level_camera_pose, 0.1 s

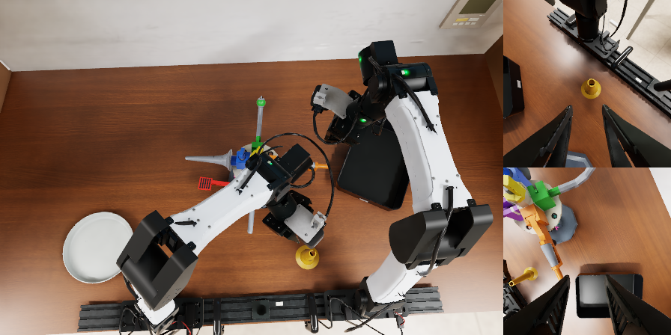R 190 674 360, -31 94 14, 43 0 90, 47. L 116 769 140, 47 79 -40, -68 3 -73, 41. Camera 903, 0 93 37, 100 0 0
R548668340469594514543500590047 L529692285547579460432503427041

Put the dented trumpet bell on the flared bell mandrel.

R548669340469594514543500590048 L531698280544577454428500431042
